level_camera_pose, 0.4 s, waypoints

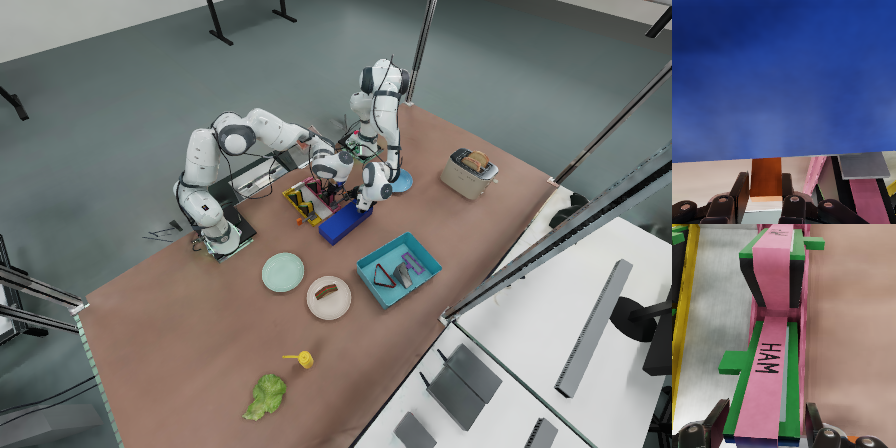R -25 1126 928, -20 96 18, 75 3 66, 57. L 61 1136 953, -47 70 54, -76 -1 -65, 24. Camera 1204, 0 83 55, 100 0 0
R494781482480596518575503566057 L515784488453570554424499435024

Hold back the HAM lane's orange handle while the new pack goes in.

R494772482480596518575503566060 L514785490454571554424500435000
